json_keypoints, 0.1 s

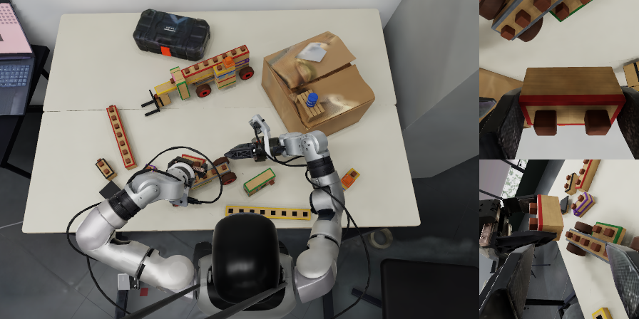R 326 28 172, 0 96 -28, 50 -24 -83, 57. L 302 134 160, 57 -13 -81, 27 96 3, 63. Camera 14 3 1034, 32 0 -95, -2 -100 -1
{"right": {"points": [325.7, -87.3, 205.5, 306.8, 37.3, 204.3, 345.2, 18.8, 140.4]}, "left": {"points": [234.0, 149.9, 257.1, 313.4, 174.1, 160.9, 291.0, 94.0, 158.3]}}

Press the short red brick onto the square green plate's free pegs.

{"right": {"points": [325.1, -87.9, 206.0, 305.8, 36.8, 207.1, 344.3, 18.8, 141.5]}, "left": {"points": [245.3, 142.2, 261.4, 306.9, 156.4, 157.2, 303.2, 113.5, 158.0]}}
